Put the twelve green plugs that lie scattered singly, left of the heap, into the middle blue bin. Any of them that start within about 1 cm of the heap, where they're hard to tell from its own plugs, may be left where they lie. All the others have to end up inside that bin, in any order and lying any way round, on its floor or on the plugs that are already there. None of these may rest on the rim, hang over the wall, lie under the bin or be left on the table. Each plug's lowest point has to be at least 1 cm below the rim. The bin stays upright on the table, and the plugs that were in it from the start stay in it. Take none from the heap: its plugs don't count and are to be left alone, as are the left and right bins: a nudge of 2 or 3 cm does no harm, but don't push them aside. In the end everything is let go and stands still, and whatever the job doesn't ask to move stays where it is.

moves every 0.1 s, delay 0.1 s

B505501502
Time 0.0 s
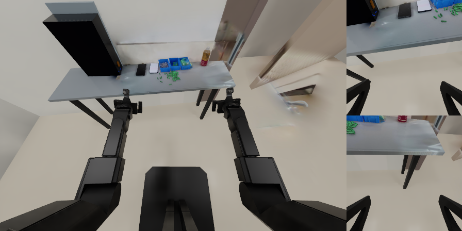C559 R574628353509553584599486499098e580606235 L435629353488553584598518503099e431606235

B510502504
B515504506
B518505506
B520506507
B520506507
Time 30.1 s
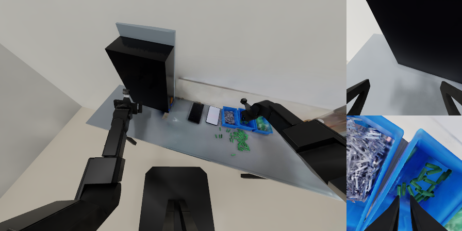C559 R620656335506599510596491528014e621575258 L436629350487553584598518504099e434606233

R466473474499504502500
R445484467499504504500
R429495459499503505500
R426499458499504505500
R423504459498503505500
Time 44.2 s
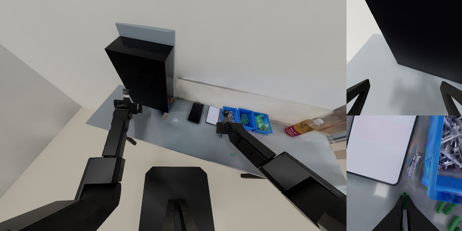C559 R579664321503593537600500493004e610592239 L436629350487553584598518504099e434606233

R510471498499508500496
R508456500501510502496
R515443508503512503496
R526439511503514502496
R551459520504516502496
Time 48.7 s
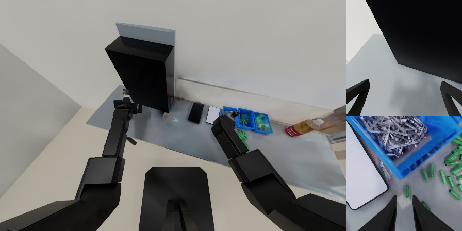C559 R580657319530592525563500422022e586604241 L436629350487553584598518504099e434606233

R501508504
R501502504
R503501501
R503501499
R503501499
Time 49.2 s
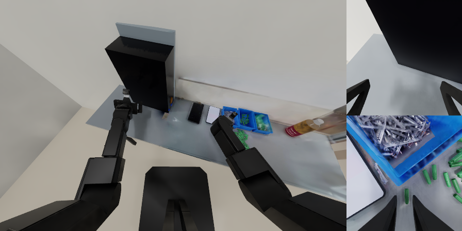C559 R581661320531592523562498422022e584604242 L436629350487553584598518504099e434606233

R502500499
hold
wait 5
R502503500499499500500
R502507499
R503508499498499500500
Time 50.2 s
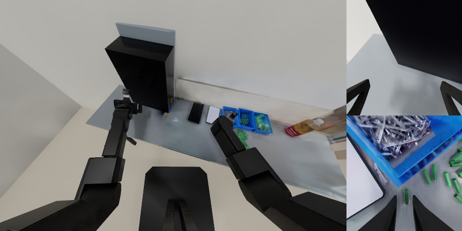C559 R581661320530593523563499422022e584604242 L436629350487553584598518504099e434606233

R503508499
R502505500
R501502501
R501501501500500500478
R501501501500500500478
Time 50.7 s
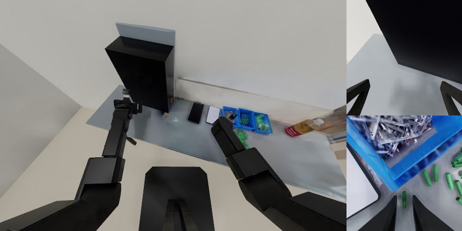C559 R581664319530593521564498423016e584604242 L436629350487553584598518504099e434606233

R501501500499500500490
hold
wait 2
R505493501500501499496
R508486500
R506470502502501502496
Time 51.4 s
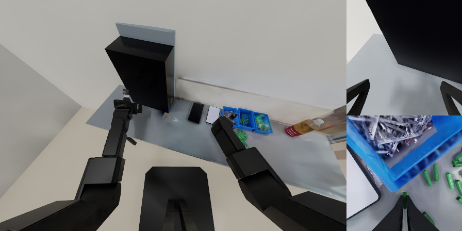C559 R581664319528594519562497422004e585603243 L436629350487553584598518504099e434606233

R507455505503501502496
R518444511505501503496
R523440516505500505496
R550459522505501504496
R569482526505501504496e528485499
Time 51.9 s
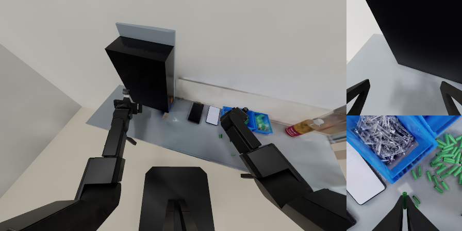C559 R587645321519596518560503420004e597598246 L436629350487553584598518504099e434606233

R576502518501506506496e519489497
R577511513499508506496
R568516513499506504496
R559520510499506504496
R533525502498505504496
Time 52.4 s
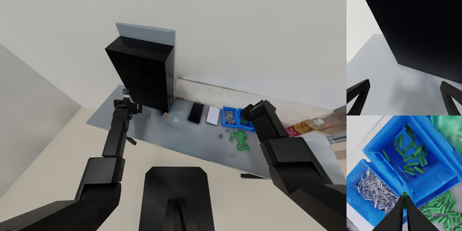C559 R616647332508597522556514418004e606592248 L436629350487553584598518504099e434606233

R515525497497504503496
R503521502498501501496
R503515509499500498496
R498509511
R494507507
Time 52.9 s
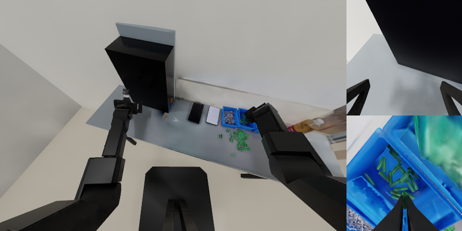C559 R625656333509598520553512416004e607590253 L436629350487553584598518504099e434606233

R496505502
R496503500
R495500502
R495500502
R495500502
R495500502
R495500503
R495500502
R496500502
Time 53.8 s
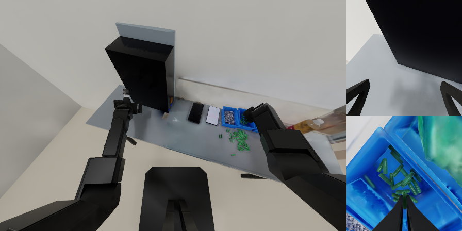C559 R625658334509598519553511416004e606590255 L436629350487553584598518504099e434606233

R497499502
R496499502
R497499502
R497499502
R496499502
R497499502
R496499502
R497499502
R497499502
R497500502500500500519
R497500502500500500519
R499493502500500500516
R502485501500501499500
R499477492499503500500
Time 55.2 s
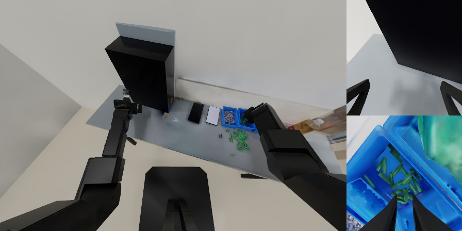C559 R624658333508598518551511415022e606590254 L436629350487553584598518504099e434606233

R495470484498503500500
R487474467498503499500
R483483450497504499500
R469492440497504501500
R461494440498505502500
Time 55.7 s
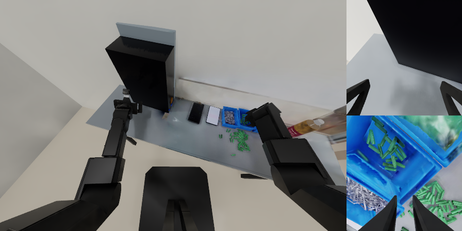C559 R616648320505599511540508409022e607593244 L436629350487553584598518504099e434606233

R458496439498505503500
R459498437497505503500
R457505439497505503500
R458509442497505503500
R465515451497505503500e478509462
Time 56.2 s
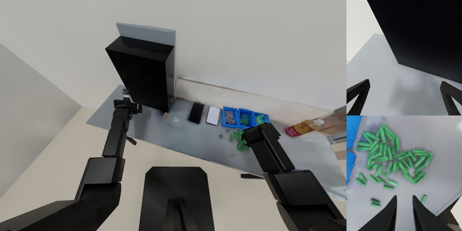C559 R600649290502600504526503404022e604597223 L436629350487553584598518504099e434606233

R472520459497504503500e472510465
R482519474497504503500
R491517486498503501500
R500515499
R502516503498502499500
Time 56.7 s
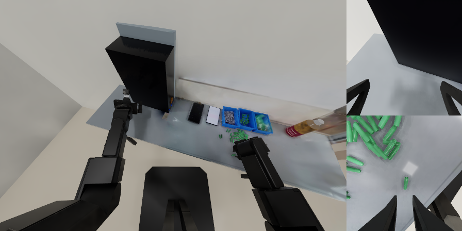C559 R590657278500600501521501402022e593602212 L436629350487553584598518504099e434606233

R501512503
R499506506e486506505
R501502504e488504501
R498502500
R498501499
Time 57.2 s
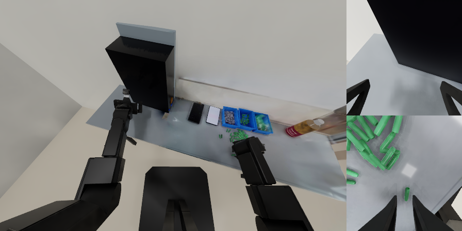C559 R591661279502600499520499402022e588604212 L436629350487553584598518504099e434606233

hold
hold
R500504499499499500500
R501509498498497500500
R500509498498498501500
R500507499
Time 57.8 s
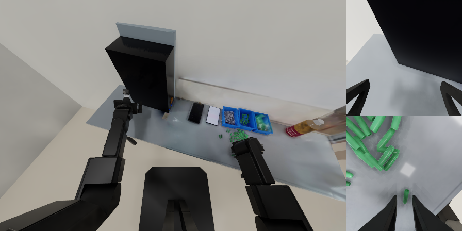C559 R591663278501600497522497403022e588604212 L436629350487553584598518504099e434606233

R500502501500499500478
R499501501500500501478
R499501500499500500490
hold
Re496501500
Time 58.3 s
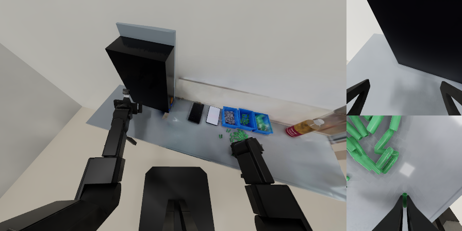C559 R591664279501600497523497403004e588604213 L436629350487553584598518504099e434606233

Re496501499
R502494497500499500496
R504487495500498500496
R511471506502493498496
R517457518505489496496
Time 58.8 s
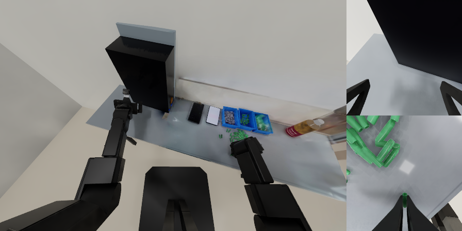C559 R589662279497600496524497403004e589603214 L436629350487553584598518504099e434606233

R530457537506486495496
R533462551506485496496
R541470567507484496496
R547481567506485495496
R550494562504488495496e528476546
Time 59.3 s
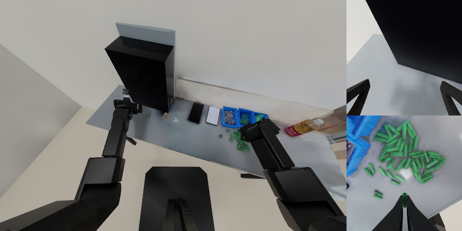C559 R601646301500600506549505413004e607595228 L436629350487553584598518504099e434606233

R550498561504488496496e527473547
R548509550502488493496
R533523539501491496496
R517533515498494498496
R506532501497497499496
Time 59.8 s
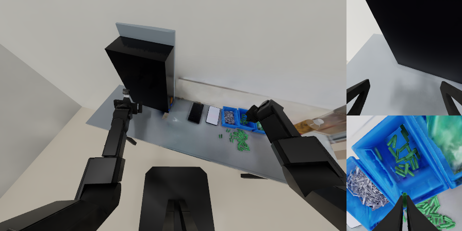C559 R620648329504599516567509427004e613587247 L436629350487553584598518504099e434606233

R497526501497498499496
R496520507497499499496
R499510510
R501505506
R500504500
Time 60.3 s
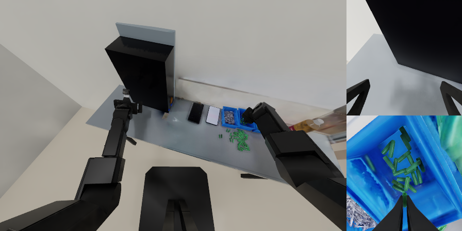C559 R621657331505599513569506428004e611588253 L436629350487553584598518504099e434606233

R498503499
R497501500
R497501500
R497501500
R497501500
R497501500
R498501501
hold
